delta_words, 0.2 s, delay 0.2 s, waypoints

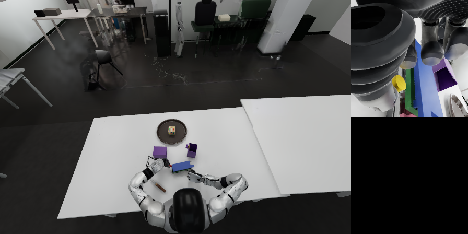R 95 1021 334, -9 70 71, 99 0 12, 13, tips -5 -86 128, -7 -113 129, 4 -79 86, 19 -84 84, 33 -87 74. L -62 1021 385, 60 75 -29, -21 50 84, 13, tips -10 83 132, -12 109 132, -1 79 85, 14 83 83, 28 83 77. Camera 1062, -1 77 64, 100 2 0

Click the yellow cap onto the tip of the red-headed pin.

R right 2 up 17 away 2 tipaway 0 close 13m500500500r500500500 L right 1 tipaway 0 close 13t500499501i500499500
